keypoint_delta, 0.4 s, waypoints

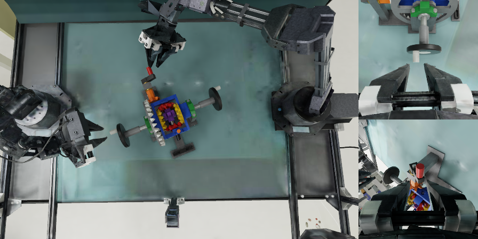R -68 659 297, -40 70 -59, 69 66 30, 31. L -223 642 61, 54 81 22, 39 -1 -92, 25. Camera 797, 2 99 16, 100 -2 0

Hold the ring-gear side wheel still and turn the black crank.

R497504515489482495491494493 L499505500500500498497498506
